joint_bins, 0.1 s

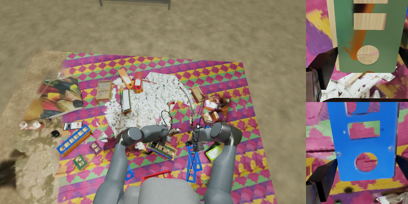R joints 31 74 -140 77 -30 18 -3, 436 -274 111, 0 0 -100, -22 98 0, 79. L joints -6 -92 103 -49 -30 31 50, 441 43 61, -7 21 -98, -93 33 13, 79. Camera 75 45 1513, 47 2 -88, 6 -100 1

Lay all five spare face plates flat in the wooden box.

128 128 128 128 128 128 128 165 129 128 127 129 130 128 129 166
